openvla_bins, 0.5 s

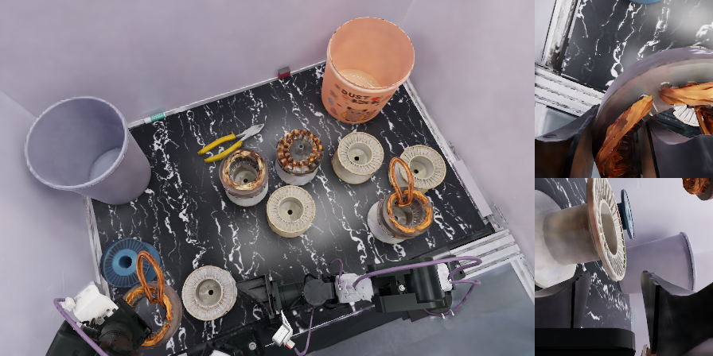R -62 292 892, -98 19 -6, -5 -52 -85, 48. L -293 325 756, -29 -2 96, 73 -65 21, 35. Camera 1045, 0 -31 -95

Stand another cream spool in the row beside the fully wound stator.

128 129 128 129 128 129 139 128 128 128 128 128 128 0
